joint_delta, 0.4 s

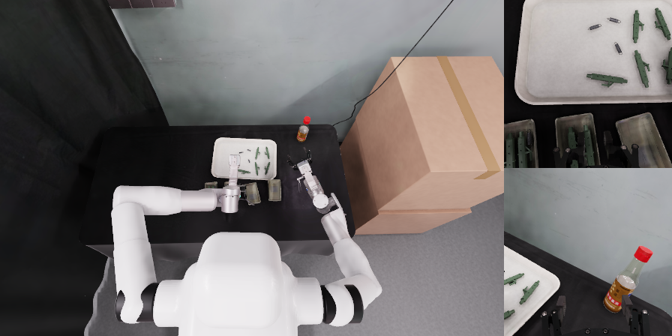R joints 12 35 -26 -80 15 -6 -1, 598 -234 118, 95 30 -10, 32 -88 35, 71. L joints -81 21 114 -97 -130 -5 64, 467 37 55, 55 -2 -83, -2 -100 1, 25. Camera -4 -22 1184, 45 -1 -90, 1 -100 1

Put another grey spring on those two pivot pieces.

L474498515613541631335502
